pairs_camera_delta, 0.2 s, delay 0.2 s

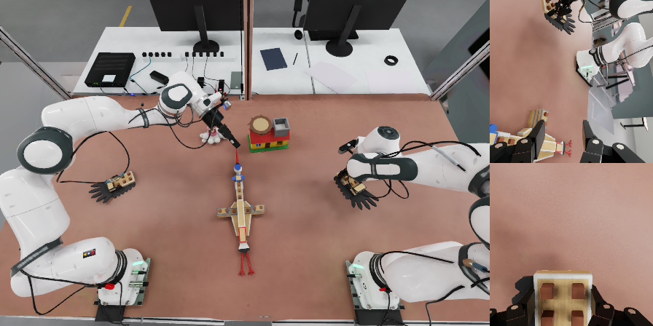R 487 58 1028, -1 46 89, 87 -44 23, 64. L -34 -75 868, 66 74 14, 10 9 -99, 46. Camera 1046, -1 -44 -90

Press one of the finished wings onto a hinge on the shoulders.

R: position x=-138 y=+23 z=-32 rotation rx=+0.8 ry=-8.2 rz=-17.7 grip=-40 | L: position x=+0 y=+0 z=+0 grip=+1
